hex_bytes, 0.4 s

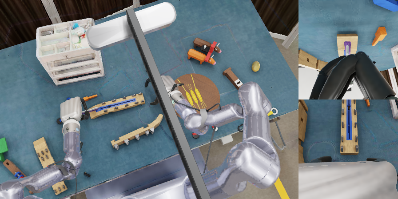R 2 1224 481, -68 71 -20, -29 -1 96, 73, tips -18 85 130, -32 141 145, -31 74 86, -43 74 67, -58 71 57. L -245 1207 406, 63 73 26, -34 -5 94, 2, tips 15 99 106, 42 101 135, 34 77 77, 47 83 63, 62 81 51. Camera 1262, 0 94 35, 100 0 0

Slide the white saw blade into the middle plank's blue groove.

80B81090881C80D7FB4688008008008008008008008008008008008008008008007FD7F88108077F67F8FFF800800800800800800800800800800800800800800800
